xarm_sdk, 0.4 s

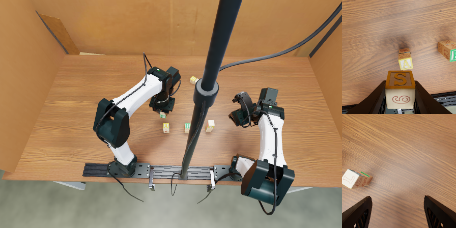R 241 -248 159, 49 28 -83, 48 -87 -1, 60. L 242 91 155, -2 0 -100, -20 -98 0, 29. Camera -196 30 930, 49 3 -87, 3 -100 -1
right.set_servo_cartesian([240.7, -247.9, 159.2, -179.5, -34.2, 28.7])
right.set_gripper_position(522)
left.set_servo_cartesian([242.0, 91.2, 155.2, 179.9, 1.2, -11.4])
left.set_gripper_position(248)

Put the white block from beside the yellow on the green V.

right.set_servo_cartesian([240.6, -248.0, 159.0, -179.6, -34.2, 28.8])
left.set_servo_cartesian([218.9, 88.1, 135.4, 180.1, 0.2, 1.1])
left.set_gripper_position(0)
